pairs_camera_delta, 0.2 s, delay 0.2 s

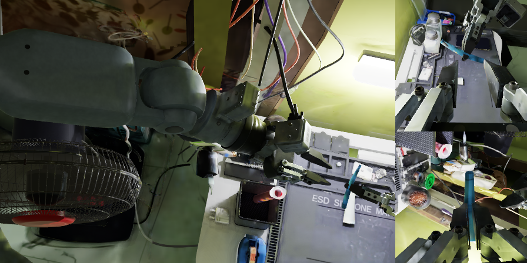R 264 97 783, -84 -34 43, -40 -17 -90, 6. L 211 70 748, 84 40 37, -21 86 -46, 28. Camera 974, 0 -34 -94

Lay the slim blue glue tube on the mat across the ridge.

R: position x=+1 y=+5 z=+4 rotation rx=-20.4 ry=-3.6 rz=+20.9 grip=-6 | L: position x=+5 y=+9 z=+0 rotation rx=+17.3 ry=+4.4 rz=+7.7 grip=-1
